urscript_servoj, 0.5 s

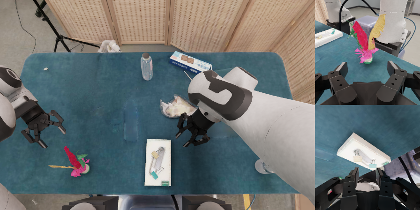R joints -4 -4 5 -152 34 115 -18, 297 -144 147, -42 49 -76, -77 -64 1, 34. L joints 7 32 23 -116 -18 79 136, 308 360 124, -69 -59 -43, -65 76 0, 75. Camera 151 -47 873, 37 0 -93, -1 -100 0
servoj([-0.0732, -0.0769, 0.0824, -2.6498, 0.5847, 2.0011, -0.3108]) # right
rq_move(154) # right
servoj([0.1159, 0.5530, 0.3985, -2.0296, -0.3134, 1.3875, 2.3792]) # left
rq_move(30) # left

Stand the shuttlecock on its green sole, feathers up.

rq_move(153) # right
servoj([0.1197, 0.5593, 0.3910, -2.0272, -0.3133, 1.3889, 2.3779]) # left
